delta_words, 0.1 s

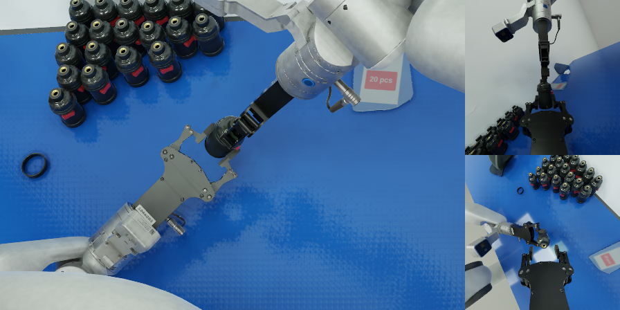R -122 700 397, -56 82 10, 55 28 79, 57. L -169 760 401, 76 -16 63, 62 49 -62, 35. Camera 861, -17 88 44, 98 19 0

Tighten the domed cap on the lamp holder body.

R up 1 tipaway 0 open 2 L up 5 away 3 tipaway 1 close 35
